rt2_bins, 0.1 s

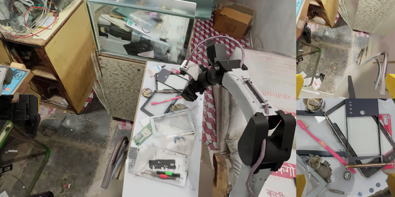R 469 -189 121, 27 40 -88, 86 -52 3, 94. L 269 352 332, 49 1 -87, 1 -100 0, 94. Camera 42 -14 839, 45 0 -89, 2 -100 2

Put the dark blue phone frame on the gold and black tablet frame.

0 128 128 128 128 128 128 0 128 128 128 128 128 128 0
